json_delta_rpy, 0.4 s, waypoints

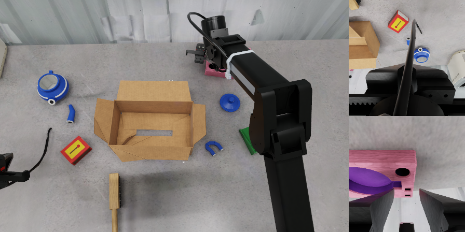R 622 -219 60, 53 -14 -84, 27 96 0, 41. L 291 289 251, 56 -11 -82, 19 98 0, 0. Camera 139 -20 740, 38 -6 -92, -12 -99 1

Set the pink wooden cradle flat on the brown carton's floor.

{"right": {"position": {"x": 20.8, "y": -4.0, "z": -30.5}, "rotation": {"roll": -0.1, "pitch": 0.3, "yaw": 0.1}, "grip": 0.46}, "left": {"position": {"x": 0.0, "y": -0.2, "z": -0.2}, "rotation": {"roll": 0.0, "pitch": 0.0, "yaw": 0.1}}}
